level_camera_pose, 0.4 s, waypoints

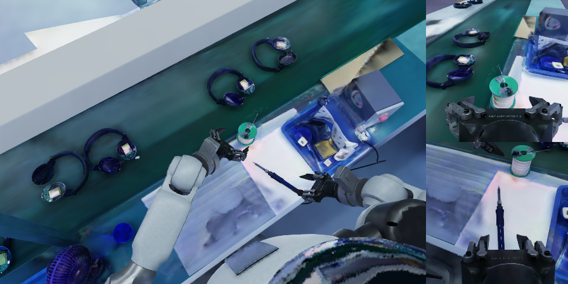R 279 943 245, -45 83 33, 59 0 81, 52. L 84 920 403, 53 57 63, 76 0 -65, 102. Camera 1008, 0 92 39, 100 0 0
R570736311455583533559500581052 L521730351553557563576500435102

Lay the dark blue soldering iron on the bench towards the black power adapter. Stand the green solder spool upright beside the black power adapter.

R568738312457585531558500581047 L522732351553557563576501435102
